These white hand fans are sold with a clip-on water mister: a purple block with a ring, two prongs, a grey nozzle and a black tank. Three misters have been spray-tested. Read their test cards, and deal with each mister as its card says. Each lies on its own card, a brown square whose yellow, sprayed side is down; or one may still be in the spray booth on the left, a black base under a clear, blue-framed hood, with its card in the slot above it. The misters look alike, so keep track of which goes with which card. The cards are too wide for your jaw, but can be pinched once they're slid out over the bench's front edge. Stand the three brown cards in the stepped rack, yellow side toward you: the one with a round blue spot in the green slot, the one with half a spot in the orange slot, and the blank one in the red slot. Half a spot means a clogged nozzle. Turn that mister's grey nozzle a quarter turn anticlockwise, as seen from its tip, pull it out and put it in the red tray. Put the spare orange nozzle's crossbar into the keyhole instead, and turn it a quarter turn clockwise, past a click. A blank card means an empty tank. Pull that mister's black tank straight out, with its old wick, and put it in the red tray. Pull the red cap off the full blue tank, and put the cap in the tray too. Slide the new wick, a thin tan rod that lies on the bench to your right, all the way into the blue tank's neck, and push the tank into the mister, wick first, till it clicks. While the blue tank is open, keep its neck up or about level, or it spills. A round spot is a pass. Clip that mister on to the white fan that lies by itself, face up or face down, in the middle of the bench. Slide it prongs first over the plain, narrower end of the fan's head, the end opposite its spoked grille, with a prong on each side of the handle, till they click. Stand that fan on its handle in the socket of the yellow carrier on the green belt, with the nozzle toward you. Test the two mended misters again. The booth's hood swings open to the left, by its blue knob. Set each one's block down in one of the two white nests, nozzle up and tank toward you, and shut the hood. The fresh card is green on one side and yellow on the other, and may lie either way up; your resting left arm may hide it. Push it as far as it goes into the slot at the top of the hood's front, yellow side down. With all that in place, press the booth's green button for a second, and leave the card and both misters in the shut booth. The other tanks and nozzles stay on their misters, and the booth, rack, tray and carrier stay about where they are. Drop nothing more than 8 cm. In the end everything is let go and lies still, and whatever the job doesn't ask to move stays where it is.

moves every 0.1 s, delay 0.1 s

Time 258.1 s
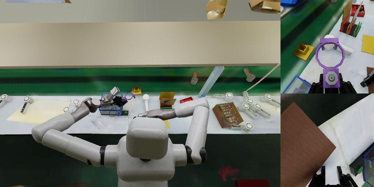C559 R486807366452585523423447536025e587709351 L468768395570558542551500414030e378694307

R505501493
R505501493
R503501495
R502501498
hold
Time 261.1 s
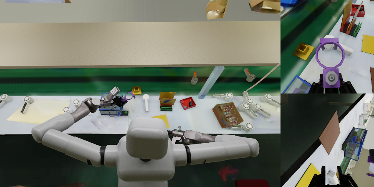C559 R528794342423552537449415512025e633707293 L468768395570558542551500414030e378694307

R516510471507514506500
R510510473502508504500
R504513478502505505500
R502510485507508508500
R494519481503500512500e490535521
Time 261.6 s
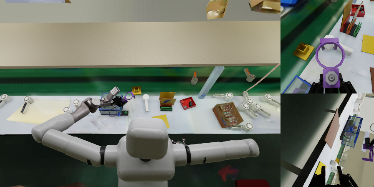C559 R534797333428538558461409511025e633710293 L468768395570558542551500414030e378694307

R486519484501492516500e489538512
R485519497502493516500
R482517501502493513500
R482512504502494510500
R490507504501497505500
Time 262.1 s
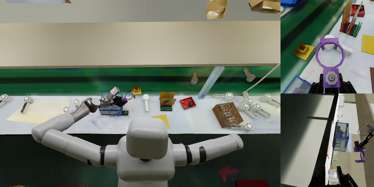C559 R527804330416516551484401504025e626727304 L468768395570558542551500414030e378694307

R491505503501498505500
R490504503501498506500
R490505504501497506500e491515501
R492503503501498505500e493513500
R494503503501499504500
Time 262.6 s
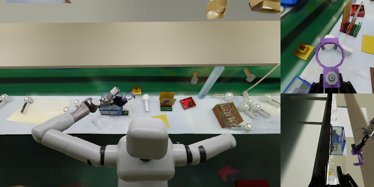C559 R523807331412507547493400501025e622735307 L468768395570558542551500414030e378694307

R493503503501498504500
R493503504501498504500
R493503503501499504500
R496501502
R498500502
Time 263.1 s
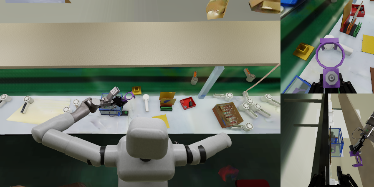C559 R520809332411501545499400500025e618739308 L468768395570558542551500414030e378694307

R499499502
R499499502
R499498502
R499498502
R499498502
R499498502
R499498502
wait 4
R492500503
R485501506
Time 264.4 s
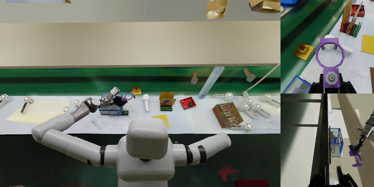C559 R520809333411500545500400500025e618740309 L468768395570558542551500414030e378694307

R484500508
R491500506
R493500505
R492501504
R492500505
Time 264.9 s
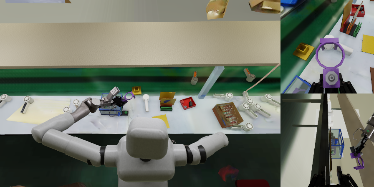C559 R514809335411500545500400500025e616742310 L468768395570558542551500414030e378694307

R493500504
R493500505
R493500504
R493500504
R496500503500500500475
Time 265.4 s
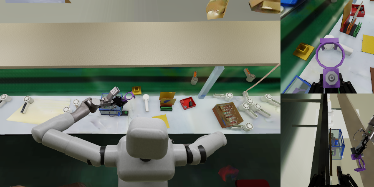C559 R511809337411500545500400500025e614743311 L468768395570558542551500414030e378694307

R499500502501500500475e501501496
R500501501501500499487e502501496
R501503500
hold
hold
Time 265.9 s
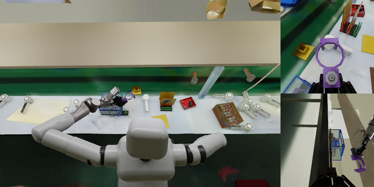C559 R510809337411500545500400499003e615742311 L468768395570558542551500414030e378694307

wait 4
R502486498
R503471497498500500498
R511462509491502499498
R518462520484503498498
R522461527483503498498
R522461528484503497498
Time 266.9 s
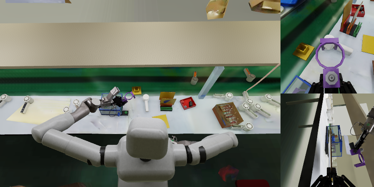C559 R516794342412513546497402521003e626726305 L468768395570558542551500414030e378694307

R523463530484504497498
R522463530484504498498
R522466530485504497499
R522468530485504497498
R521471530485504498498
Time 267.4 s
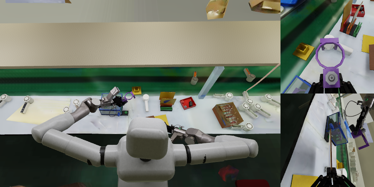C559 R527781353416532543494414551003e633708292 L468768395570558542551500414030e378694307

R521474529486503498499
R513483519493502499498
R514484521492502498498
R518486522485503497498
R522479531486504497499
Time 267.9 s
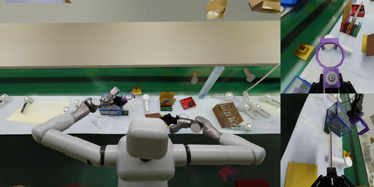C559 R536773362419546537493431572003e634703285 L468768395570558542551500414030e378694307

R522482530485503497499
R521484531485503497499
R521487531484504497498
R521490530484504497498
R520492530484503497499
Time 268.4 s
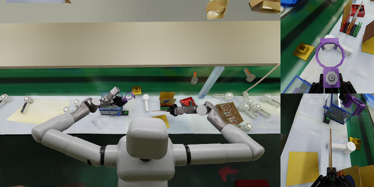C559 R548767375424560523496459591003e634704290 L468768395570558542551500414030e378694307

R520496530484503497499
R520499530484503497499
R511499519491502498499
R509498518493502498498
R511500516490502498498
